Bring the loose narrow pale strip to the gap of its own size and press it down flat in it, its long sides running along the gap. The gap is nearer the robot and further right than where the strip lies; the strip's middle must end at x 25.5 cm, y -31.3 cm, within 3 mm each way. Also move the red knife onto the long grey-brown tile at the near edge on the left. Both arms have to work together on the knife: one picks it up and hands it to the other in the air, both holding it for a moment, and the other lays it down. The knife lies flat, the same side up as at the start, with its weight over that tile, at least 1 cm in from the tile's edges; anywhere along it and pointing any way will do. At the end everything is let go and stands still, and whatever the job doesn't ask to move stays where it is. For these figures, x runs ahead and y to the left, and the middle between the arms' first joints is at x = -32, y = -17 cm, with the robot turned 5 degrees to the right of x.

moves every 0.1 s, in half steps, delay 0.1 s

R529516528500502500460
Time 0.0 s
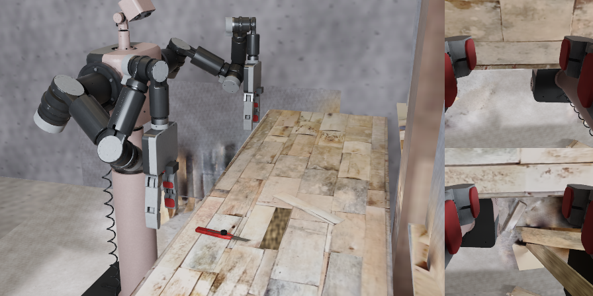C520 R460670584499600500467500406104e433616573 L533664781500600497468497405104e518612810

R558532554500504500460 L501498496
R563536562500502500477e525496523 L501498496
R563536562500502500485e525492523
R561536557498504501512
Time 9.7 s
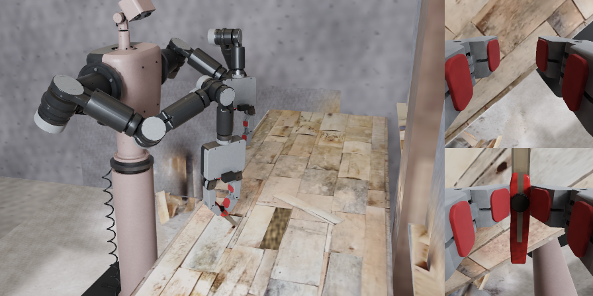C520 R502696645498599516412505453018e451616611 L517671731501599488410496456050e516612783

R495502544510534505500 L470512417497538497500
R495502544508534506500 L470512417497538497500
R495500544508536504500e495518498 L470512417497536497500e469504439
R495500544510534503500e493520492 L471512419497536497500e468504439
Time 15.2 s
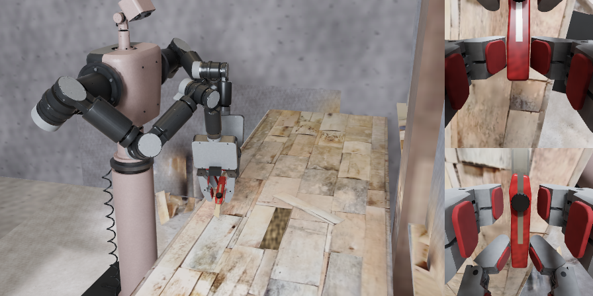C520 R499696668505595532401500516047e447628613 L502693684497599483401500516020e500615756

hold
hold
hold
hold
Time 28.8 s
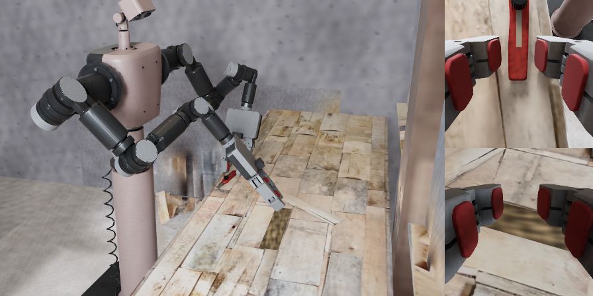C520 R549687640562578499497501400046e444631604 L513706751479588458410499543045e495645827

hold
L513462495499496498500
L526424489497494499500
L540440469495480498500
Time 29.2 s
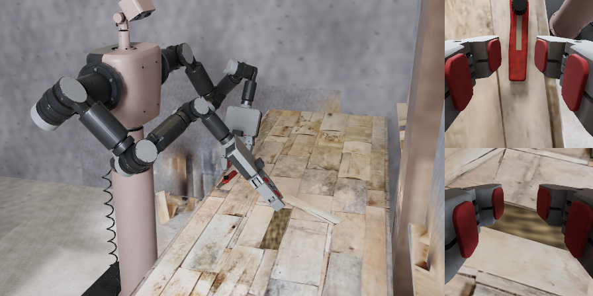C520 R549687640562578499497501400048e444631604 L515699750480588457409499541045e497644826

L549466453492466496500
L544484450491466499500
L541492454491466499500
L539496454490464497500
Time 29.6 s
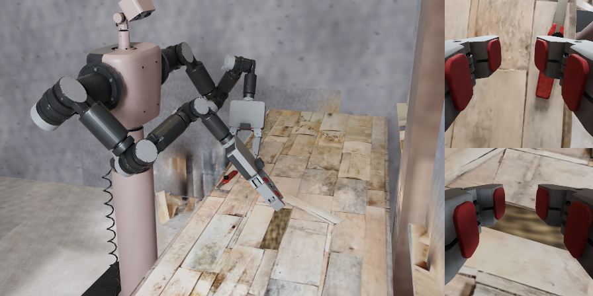C520 R549687640562578499497501400047e444631604 L526694740495585448401503514045e497645822

L540496452490464497500
L539494450491466499500
L537494450491466499500
L537494450491466499500
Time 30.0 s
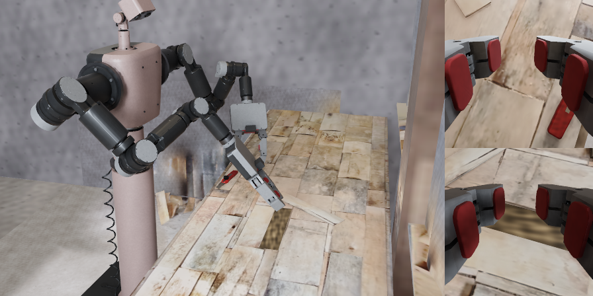C520 R549687640562578499497501400043e444631604 L535693729511582443401504486045e491652811

L537494450489464498500e422550313
L537492449489462498500e407538312
L526494437486460503500e431514397
L534494445489466500500
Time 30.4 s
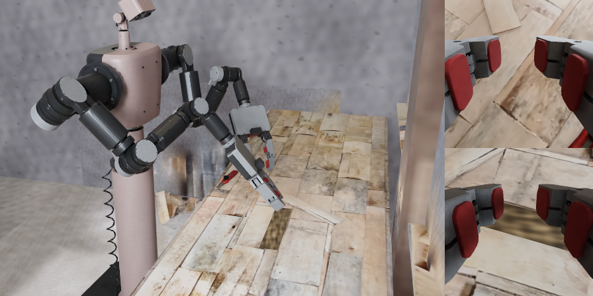C520 R549687640562578499497501400044e444631604 L545691718529577443409504459045e478658786

L535496449491466499500
L539498448491464499500
L538502446491464499500
L537524450493474498500e489508506
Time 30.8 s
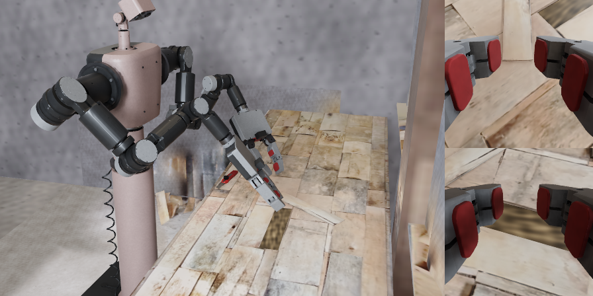C520 R549687640562578499497501400046e444631604 L554690708546572448425501434045e470659779

L536544453496482499500e508510527
L532556470500492500500
L523558475
L513534489
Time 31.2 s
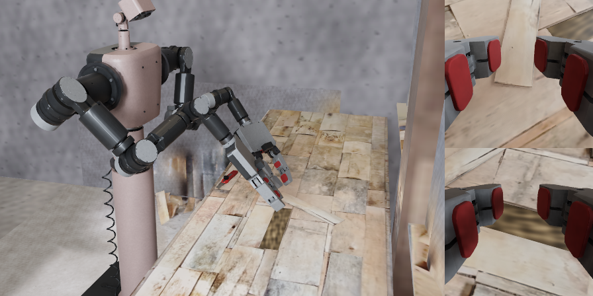C520 R549687640562578499497501400047e444631604 L561701699550571450430500429045e469660780

L503510501e511502513
Le511502513
hold
hold
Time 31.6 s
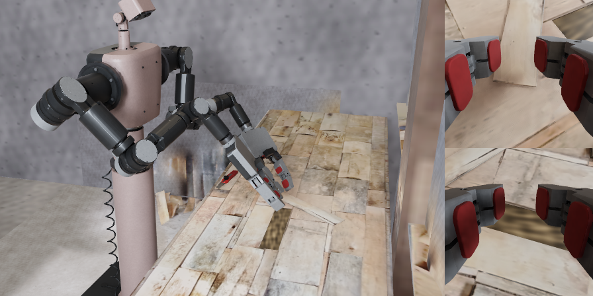C520 R549687640562578499497501400048e444631604 L561703699549572451430500429045e470661782

hold
hold
hold
hold
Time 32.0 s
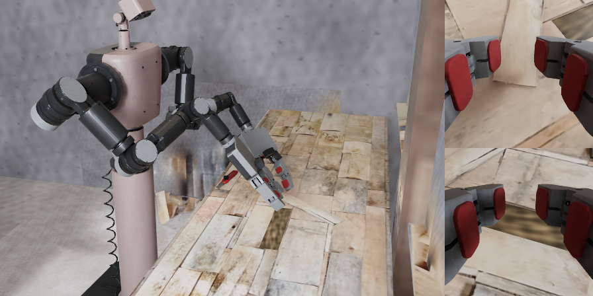C520 R549687640562578499497501400045e444631604 L561703699549572451430499429045e470661782

hold
hold
hold
hold
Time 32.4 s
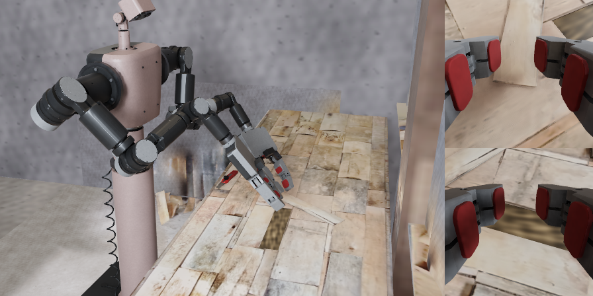C520 R549687640562578499497501400043e444631604 L561703699549572451430500429045e470661782

hold
hold
hold
hold
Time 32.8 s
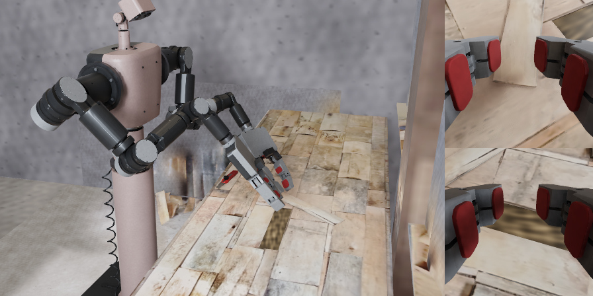C520 R549687640562578499497501400044e444631604 L561703699549572451430500429045e470661782

hold
hold
hold
hold
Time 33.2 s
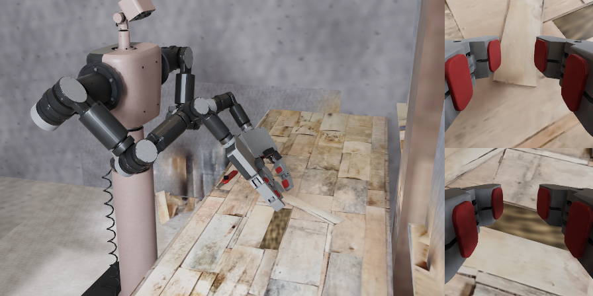C520 R549687640562578499497501400046e444631604 L561703699549572451430500429045e470661782

hold
hold
hold
hold
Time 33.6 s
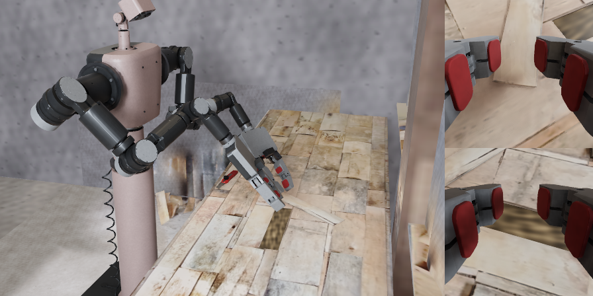C520 R549687640562578499497501400047e444631604 L561703699549572451430500429045e470661782

hold
hold
hold
hold
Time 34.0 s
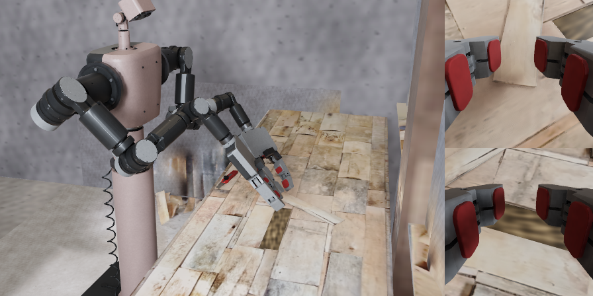C520 R549687640562578499497501400047e444631604 L561703699549572451430500429045e470661782

hold
hold
hold
hold
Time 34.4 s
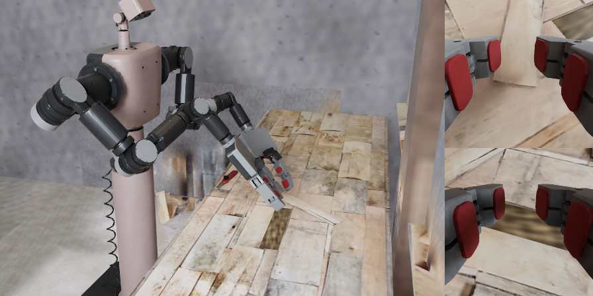C520 R549687640562578499497501400044e444631604 L561703699549572451430500429045e470661782

hold
hold
hold
hold
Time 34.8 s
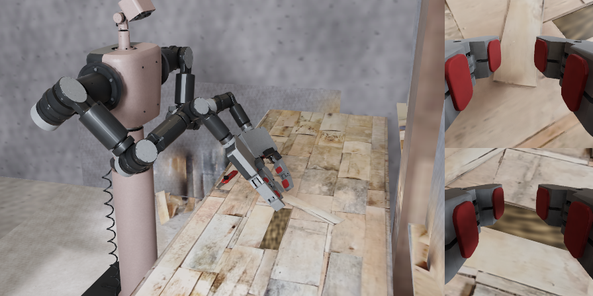C520 R549687640562578499497501400043e444631604 L561703699549572451430500429045e470661782

hold
hold
L500512500500500500469
L500522500500500500469
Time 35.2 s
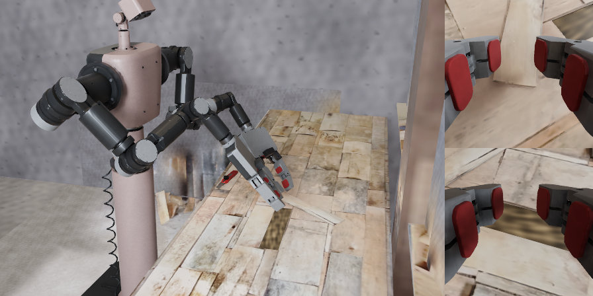C520 R549687640562578499497501400045e444631604 L562703698550571450430500429020e470661782

L498522501500500500495
L500518500
L500516500e511502517
L499512503e513502519
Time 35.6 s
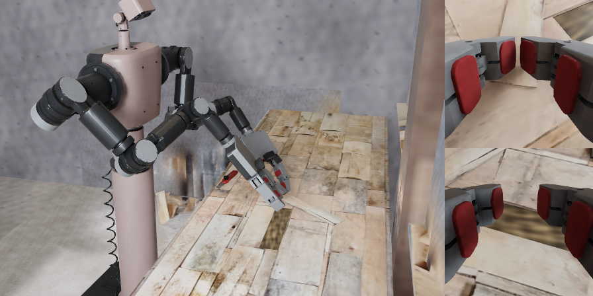C520 R549687640562578499497501400047e444631604 L562706698550571450430499429013e469662784

L499510503
L498510501
L498506501
L499506503
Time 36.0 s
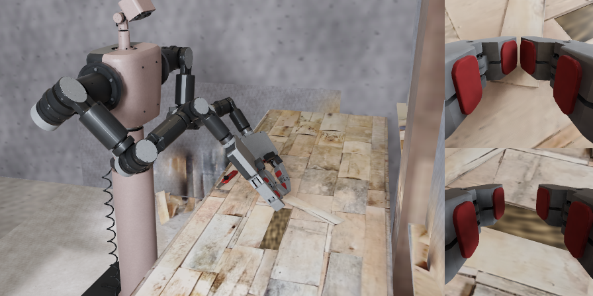C520 R549687640562578499497501400048e444631604 L562707698551570449430500429013e470662786

L499506503
L498504501
L496504501
L497504503
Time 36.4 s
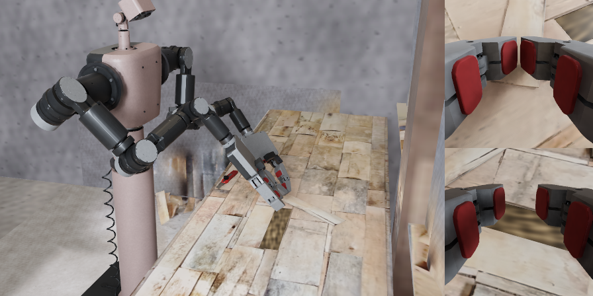C520 R549687640562578499497501400045e444631604 L562707698551570449430500429013e470662786

L499506503
L498504501
L499504503
L497506503
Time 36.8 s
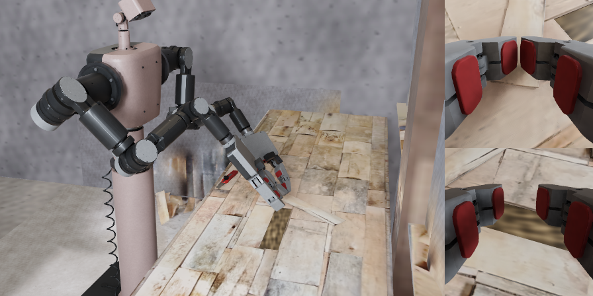C520 R549687640562578499497501400043e444631604 L562707698551570449430500429013e470662786

L496504501
L498504501
L499506503
L499504503
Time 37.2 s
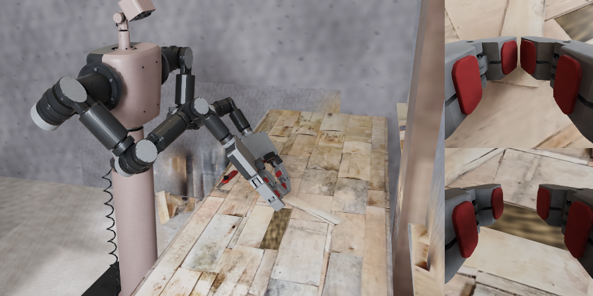C520 R549687640562578499497501400045e444631604 L562707698551570449430500429013e470662786

L497504503
L497506503
L498506501
L499504503
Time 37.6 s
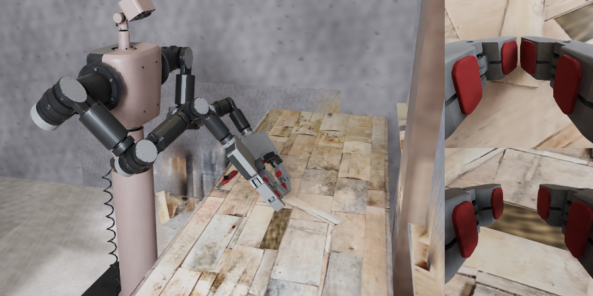C520 R549687640562578499497501400047e444631604 L562707698551570449430500429013e470662786

L497504503
L496504501
L499506503
L499506503
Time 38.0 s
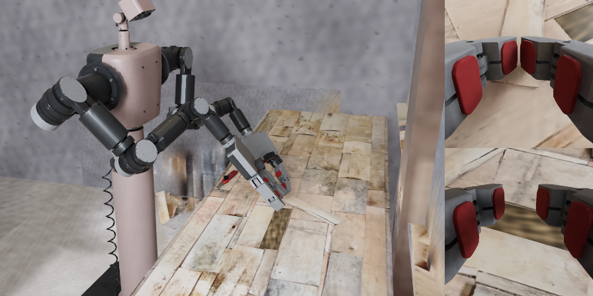C520 R549687640562578499497501400048e444631604 L562707698551570449430500429013e470662786

L496504501
L497504503
L499506503
L498506501
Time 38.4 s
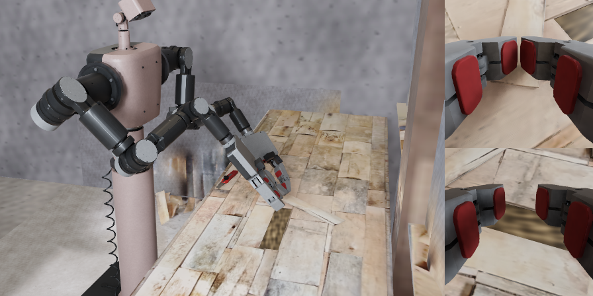C520 R549687640562578499497501400046e444631604 L562707698551570449430500429013e470662786

L498504501
L497504503
L497504503
L499506503
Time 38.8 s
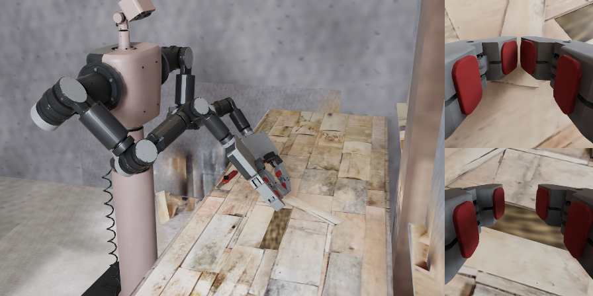C520 R549687640562578499497501400043e444631604 L562707698551570449430500429013e470662786

L499506503
L496504501
L496504501
L499506503
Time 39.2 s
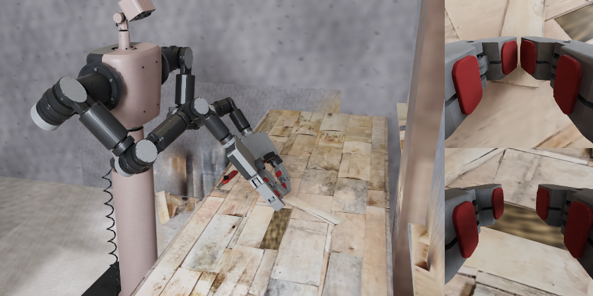C520 R549687640562578499497501400044e444631604 L562707698551570449430500429013e470662786

L499506503
L498504501
L497504503
L497504503
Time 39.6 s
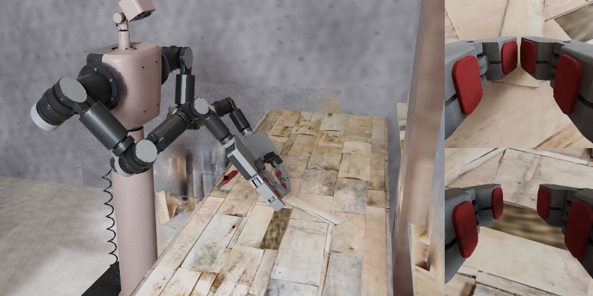C520 R549687640562578499497501400046e444631604 L562707698551570449430500429013e470662786

L498504501
L499506503
L499506503
L499504503
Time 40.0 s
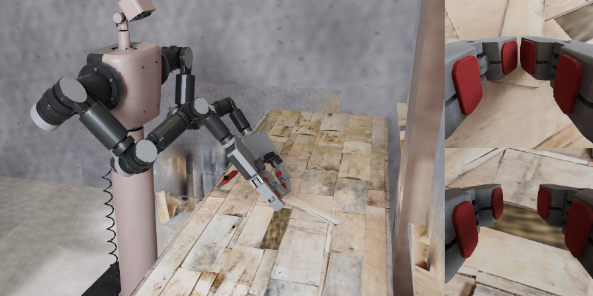C520 R549687640562578499497501400047e444631604 L562707698551570449430500429013e470662786

L496504501
L496504501
L499506503
L499506503
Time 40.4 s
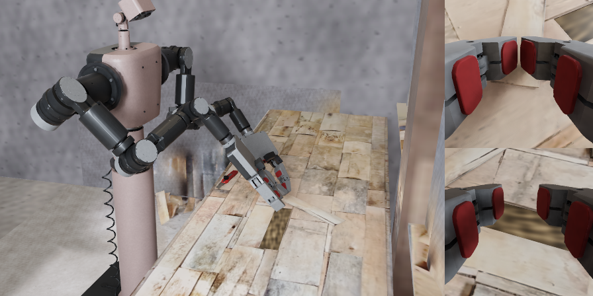C520 R549687640562578499497501400048e444631604 L562707698551570449430500429013e470662786

L497504503
L497504503
L496506501
L498506501
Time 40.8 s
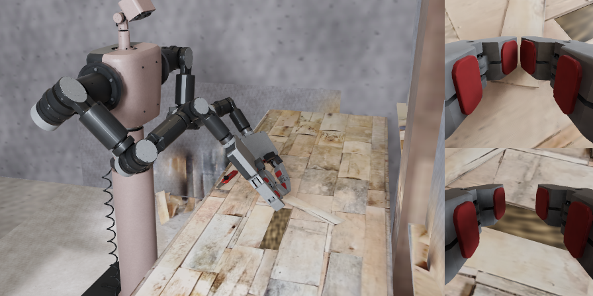C520 R549687640562578499497501400046e444631604 L562707698551570449430500429013e470662786

L499504503
L497504503
L497506503
L499506503
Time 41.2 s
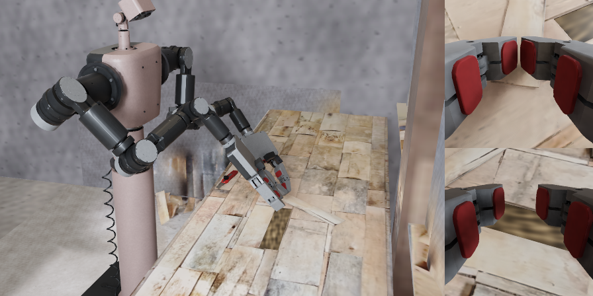C520 R549687640562578499497501400043e444631604 L562707698551570449430500429013e470662786

L498504501
L496504501
L499504503
L499506503
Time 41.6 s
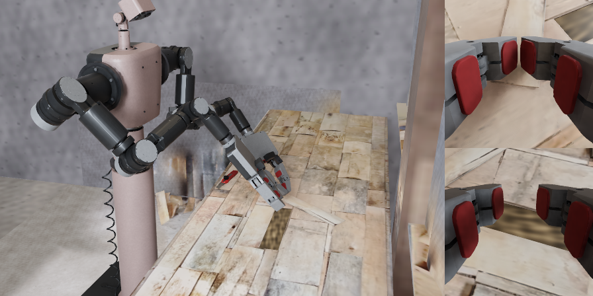C520 R549687640562578499497501400044e444631604 L562707698551570449430500429013e470662786

L497506503
L496504501
L498504501
L499504503
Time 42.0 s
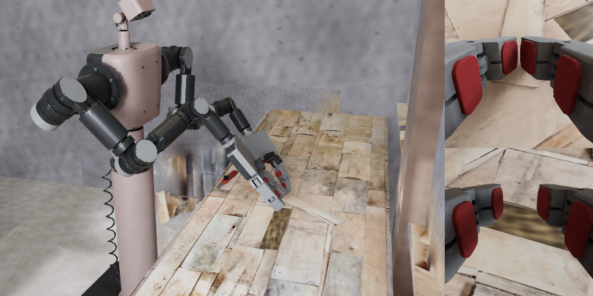C520 R549687640562578499497501400046e444631604 L562707698551570449430500429013e470662786

L499504503
L497506503
L497506503
L498504501
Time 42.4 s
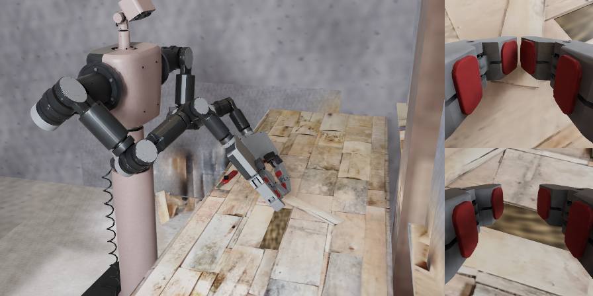C520 R549687640562578499497501400047e444631604 L562707698551570449430500429013e470662786

L498504501
L497504503
L497504503
L498506501
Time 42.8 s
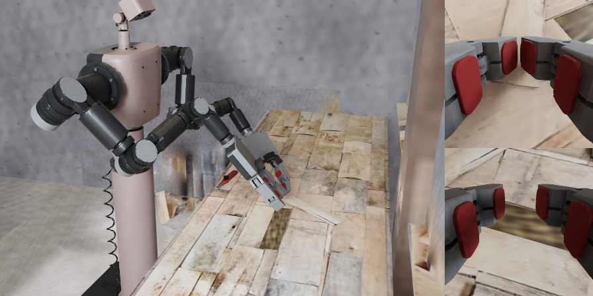C520 R549687640562578499497501400048e444631604 L562707698551570449430500429013e470662786

L499502503
L499498503
hold
L498504501
